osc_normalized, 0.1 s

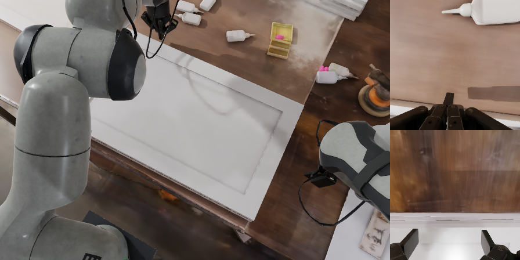R 461 -103 152, 0 29 -96, -100 1 0, 87. L 693 507 34, -7 -3 -100, 12 -99 2, 0. Camera 106 56 955, 33 18 -93, 47 -88 0

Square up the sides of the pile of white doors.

[0.000, 0.000, 0.000, 0.000, 0.000, 0.000, -1.00, -0.007, 0.001, -0.010, 0.006, -0.001, -0.019, 1.00]
